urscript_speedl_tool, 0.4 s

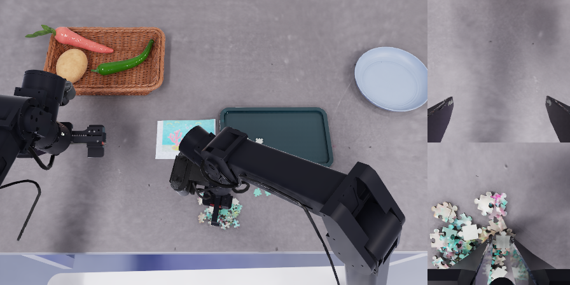R 23 829 246, -4 100 -3, 17 3 98, 16. L -275 709 308, 0 97 24, 100 0 2, 87. Camera 848, 1 91 41, 100 -1 0

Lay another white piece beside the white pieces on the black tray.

speedl(in_tool([0.002, 0.001, -0.006, 0.00, 0.00, 0.00]), a=5) # right
rq_move(211) # right
speedl(in_tool([0.000, 0.000, 0.000, 0.00, 0.00, 0.00]), a=5) # left
rq_move(0) # left
